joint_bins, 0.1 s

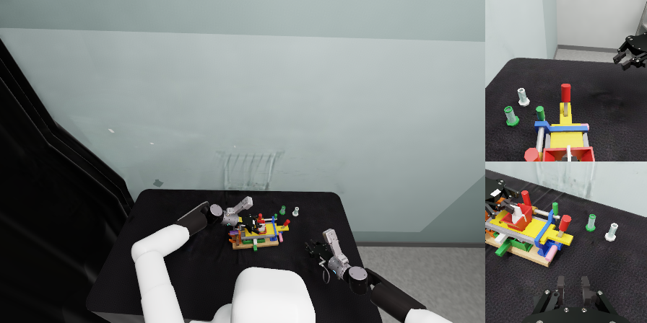R joints 51 90 -85 -122 73 -1 -6, 427 -237 178, 75 46 -47, 52 -85 0, 21. L joints -80 33 108 -66 -72 -4 -39, 525 -14 146, 15 -86 -50, -99 -17 0, 4. Camera -79 65 1197, 70 2 -71, 5 -100 3

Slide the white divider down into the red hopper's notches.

128 128 128 128 128 128 128 78 128 128 128 128 128 128 128 70
